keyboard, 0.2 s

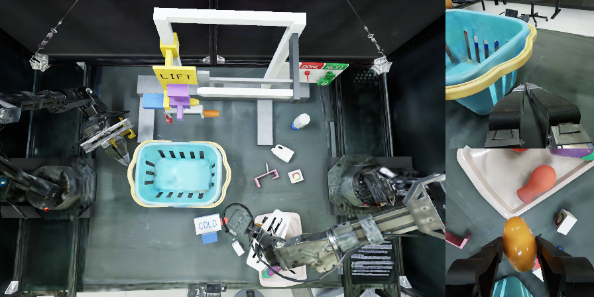R 135 771 -128, -6 100 6, -52 2 -85, 36. L -261 799 79, 50 22 -84, -86 0 -51, 0. Camera 899, 3 99 14, 100 -3 0

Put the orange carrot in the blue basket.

R> a24 r11 w8 x36
